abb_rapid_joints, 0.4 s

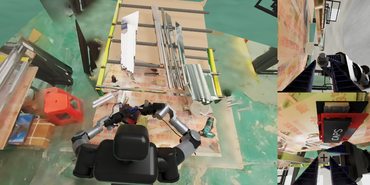R joints -38 -51 36 -109 -68 55 73, 410 -53 189, 28 56 -78, -90 45 0, 26. L joints -26 34 -52 -77 7 -33 -33, 411 -33 183, 54 -84 3, 8 9 99, 36. Camera 10 -49 1379, 42 1 -91, 5 -100 1
T_ROB_R: MoveAbsJ [-37.6,-50.9,36.0,-109.2,-68.0,55.0,73.0], vmax, fine, tool0;
T_ROB_R: g_MoveTo 25.6;
T_ROB_L: MoveAbsJ [-26.5,34.4,-52.5,-76.6,7.1,-32.5,-33.0], vmax, fine, tool0;
T_ROB_L: g_MoveTo 35.9;

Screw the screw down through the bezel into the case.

T_ROB_R: MoveAbsJ [-37.6,-50.9,36.0,-109.1,-68.1,55.0,73.0], vmax, fine, tool0;
T_ROB_R: g_MoveTo 13.3;
T_ROB_L: MoveAbsJ [-25.6,35.6,-52.4,-77.8,7.2,-32.6,-33.4], vmax, fine, tool0;
